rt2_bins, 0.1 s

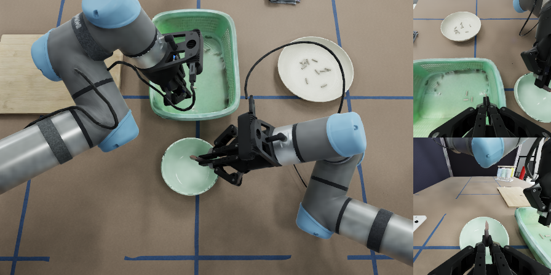R 401 -25 79, 1 82 -58, 100 -1 0, 11. L 557 20 96, -1 -34 -94, -100 2 1, 4. Camera 189 -18 796, 35 -1 -94, -1 -100 1

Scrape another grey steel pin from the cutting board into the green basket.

0 128 128 128 128 128 128 255 131 127 125 131 128 128 255
